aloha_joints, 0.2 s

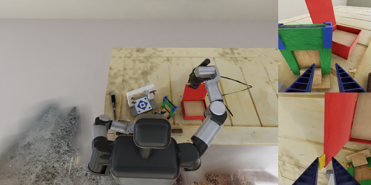R joints -92 -63 69 -47 -98 77 1, 566 -348 228, 31 3 -95, -95 -9 -31, 28. L joints -58 28 -87 -108 -34 48 -1, 358 -181 117, 61 -76 -21, -78 -62 -2, 43. Camera -134 11 1269, 51 3 -86, 2 -100 -2
[-1.010, 0.489, -1.526, -1.887, -0.592, 0.840, -0.012, 0.42, -1.607, -1.107, 1.200, -0.823, -1.708, 1.347, 0.014, 0.27]

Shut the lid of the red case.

[-1.010, 0.489, -1.526, -1.887, -0.592, 0.840, -0.012, 0.43, -1.527, -1.281, 1.163, -1.094, -1.758, 1.303, -0.031, 0.20]
